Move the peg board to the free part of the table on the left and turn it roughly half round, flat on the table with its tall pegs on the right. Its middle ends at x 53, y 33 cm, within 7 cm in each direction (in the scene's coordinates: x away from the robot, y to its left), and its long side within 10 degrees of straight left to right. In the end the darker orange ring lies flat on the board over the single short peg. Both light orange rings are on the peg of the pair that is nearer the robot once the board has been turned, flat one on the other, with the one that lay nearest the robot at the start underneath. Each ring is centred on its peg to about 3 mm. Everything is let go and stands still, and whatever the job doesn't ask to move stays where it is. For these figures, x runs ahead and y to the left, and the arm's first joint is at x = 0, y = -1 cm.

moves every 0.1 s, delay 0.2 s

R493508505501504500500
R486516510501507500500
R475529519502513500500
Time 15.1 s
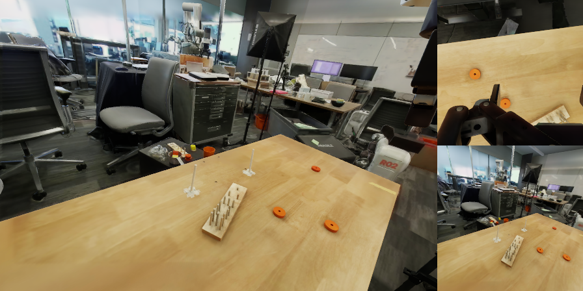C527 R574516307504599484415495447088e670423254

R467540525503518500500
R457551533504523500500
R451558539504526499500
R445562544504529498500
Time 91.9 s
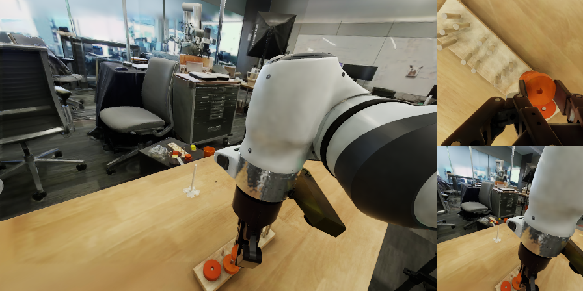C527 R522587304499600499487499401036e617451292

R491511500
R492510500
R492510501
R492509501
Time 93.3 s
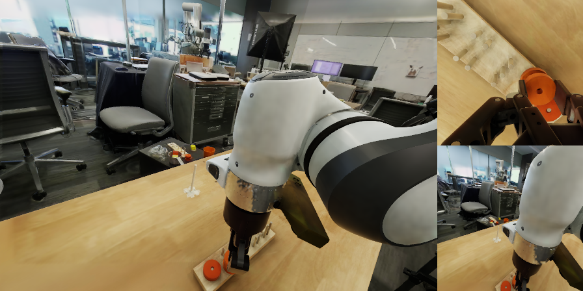C527 R520591304500600500484500401036e614455292

R503498499
R503498499
R503498499
R503498499
R503498499
R503498499
R503498499
R503498499
R502498499
R502498499
R502499499
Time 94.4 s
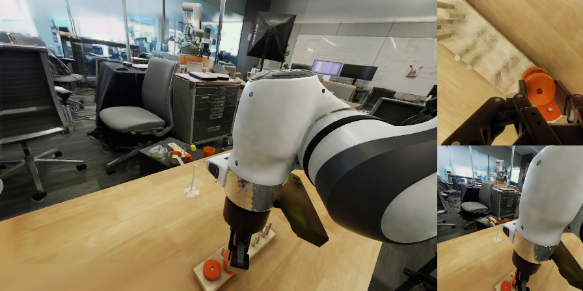C527 R520591304500600500484500401036e614455292

R502500499
hold
hold
hold
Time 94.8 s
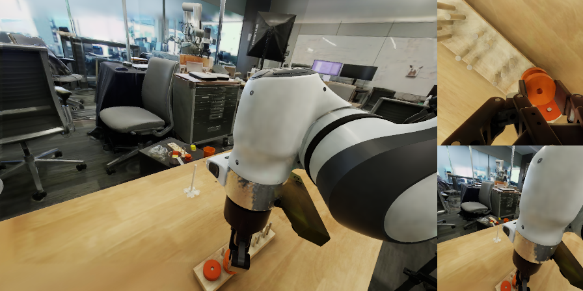C527 R520590304501600500485500401036e614454292

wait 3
R499501501
R499502501
R499503501
R499504500
R498505500
R498506500
R497506501
R496507501
R495507501
R495507501
R494507501
R494507502
R493507502
R493507502
R493507502
R493507502
R493507502
R493507502
R492506502
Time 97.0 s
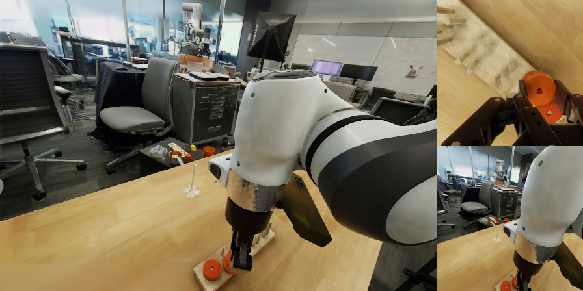C527 R521591304501600500484500401036e614454292

R494505502
R495505501
R496505500
R497502500
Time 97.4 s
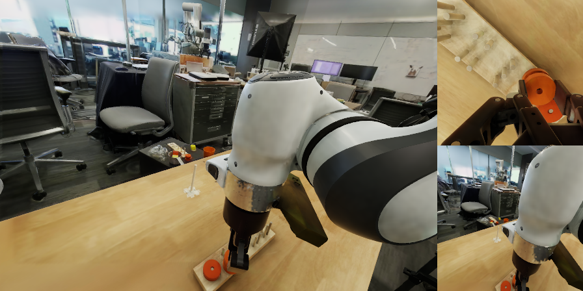C527 R520592304501600500484500401036e613455293

R498499501
R499497501
R500497500
R501498500
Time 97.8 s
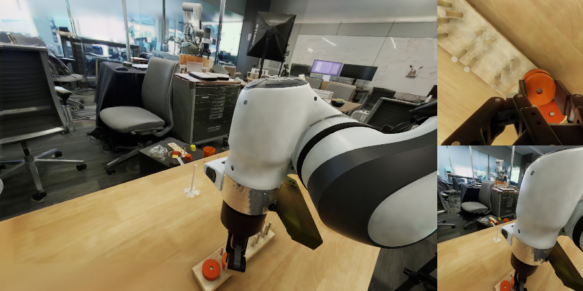C527 R519593304500600499484499401036e612457293

R501498500
R501498500
R501498500
R501498500
R502498500
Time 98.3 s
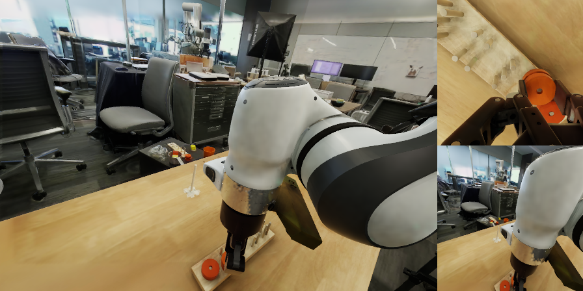C527 R519593304500600500484500401036e612457293

R502498500
R502498500
R502498500
R502498499
R502499499
R502500499
R503500499
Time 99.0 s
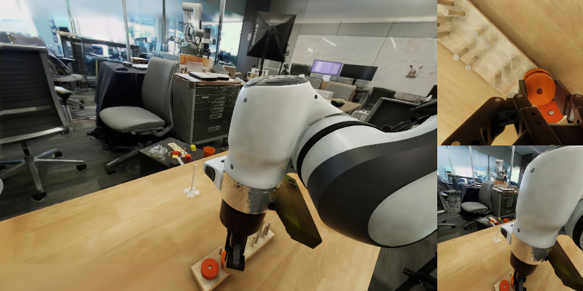C527 R518593305500600500485500401036e612456293

R503500499
R502502499
R502503499
R501503500
R500503500
R500502500
R500502499
R500502499500500500514
R500502499500500500512
R500502499500500500512
R500502500499500500506
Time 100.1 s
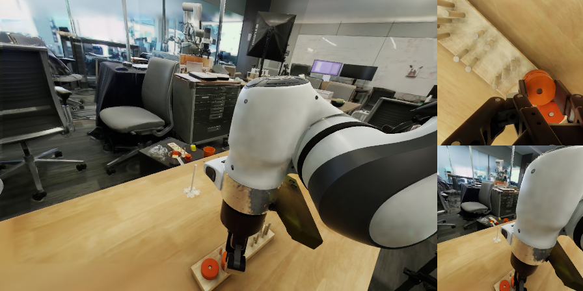C527 R519593304500600500485500401042e612456293

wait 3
R499490500
R499480500
R499466500
R500455499
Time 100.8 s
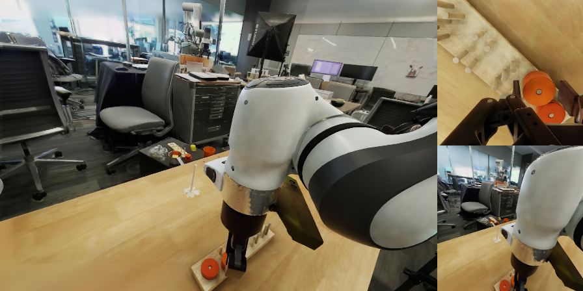C527 R519593305500600500485500401048e613455292

R503450498
R505450497
R507460497
R508471496
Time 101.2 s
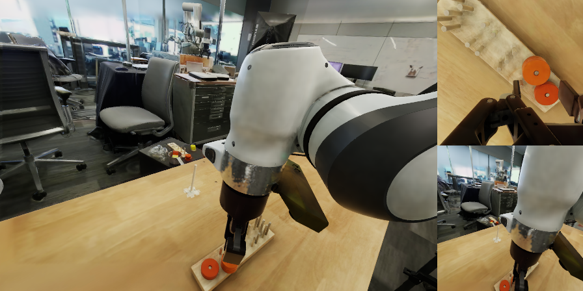C527 R517581305499600501484501401048e616451291

R509483496
R509492495
R508496496498499499500
R507496496498499499500
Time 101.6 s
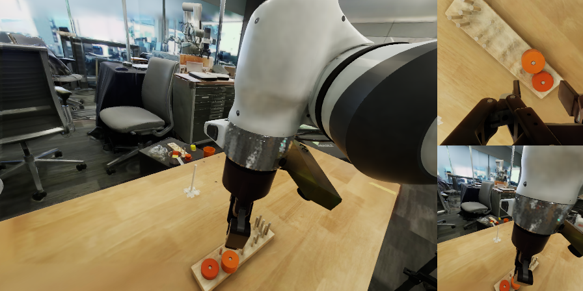C527 R517574305499600502484502401048e619448289

R506495496
R505495497
R504495497
R504496498
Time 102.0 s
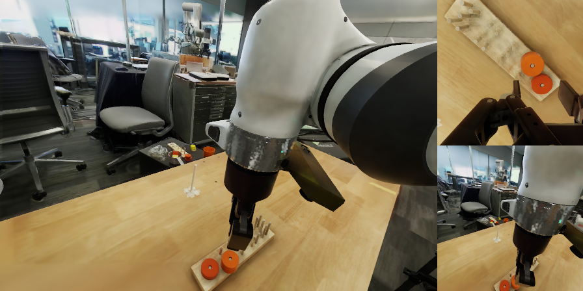C527 R518574305499600501484501401048e619447289

R503498499
hold
hold
hold
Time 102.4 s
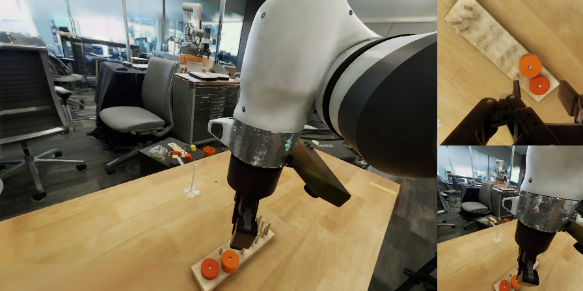C527 R519573305500600500485500401048e620446289

hold
hold
hold
hold
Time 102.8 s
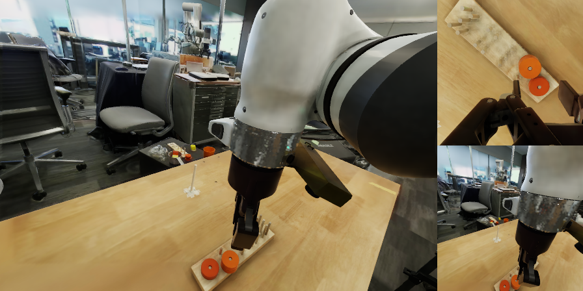C527 R519573304500600500485500401048e620446289

hold
hold
hold
hold
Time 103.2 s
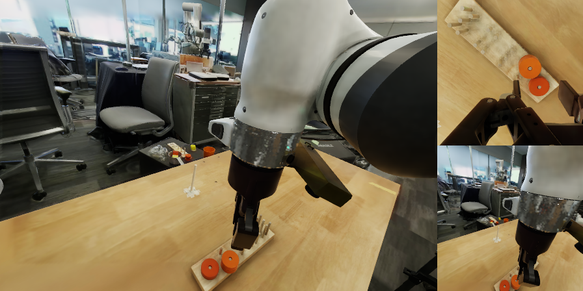C527 R519573304500600500485500401048e620446289

hold
hold
hold
hold
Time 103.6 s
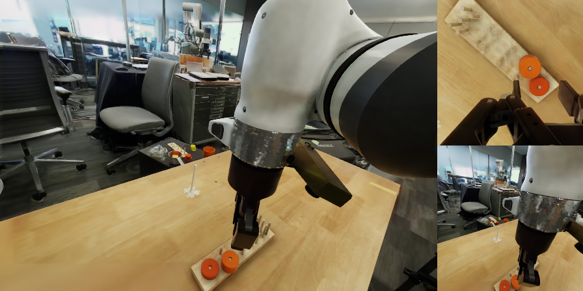C527 R519573304500600500485500401048e620446289

done
